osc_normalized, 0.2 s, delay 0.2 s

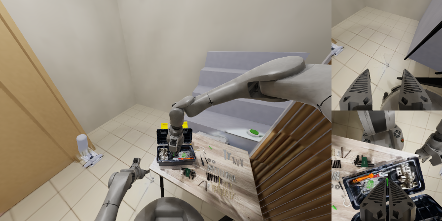R 430 -32 62, 0 0 -100, 24 97 0, 5. L 438 224 -193, 50 -1 -87, -1 -100 1, 119. Base. Camera 46 23 653, 84 0 -54, 0 -100 0

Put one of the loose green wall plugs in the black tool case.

[-0.010, 0.006, -0.008, 0.002, -0.005, 0.005, 0.70, 0.000, 0.000, 0.000, 0.000, 0.000, 0.000, -1.00, 0.000, 0.000, 0.000]
